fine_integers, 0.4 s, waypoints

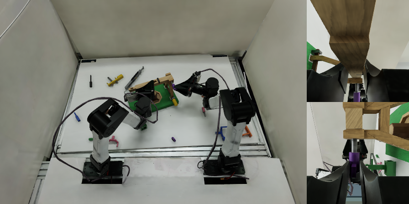R 396 -87 171, 43 91 0, 0 0 -100, 17. L 421 54 171, 100 5 1, -1 -1 100, 24. Camera -191 23 964, 53 2 -85, -1 -100 -3
39585,-8672,17058,-15420,3470,-3418,1674,42070,5396,17102,11799,12382,12571,2372

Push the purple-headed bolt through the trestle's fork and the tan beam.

41158,-8421,17036,-15350,3553,-3678,0,42059,5353,17032,11765,12393,12504,0
